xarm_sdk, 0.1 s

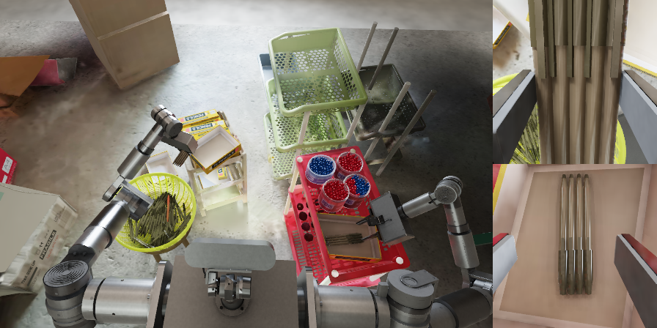R 292 -424 669, -8 53 -84, 99 14 -1, 52. L 623 261 649, 18 -9 -98, -40 -92 1, 41. Camera -109 -34 1700, 54 3 -84, 4 -100 0
right.set_servo_cartesian([291.7, -424.3, 668.5, -179.6, -32.4, 97.6])
right.set_gripper_position(555)
left.set_servo_cartesian([622.5, 261.5, 649.4, 179.5, -11.6, -23.2])
left.set_gripper_position(436)

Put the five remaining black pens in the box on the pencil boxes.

right.set_servo_cartesian([293.8, -425.2, 669.1, -180.0, -32.3, 97.9])
left.set_servo_cartesian([650.5, 208.3, 652.3, 179.2, -12.2, -28.2])
left.set_gripper_position(401)
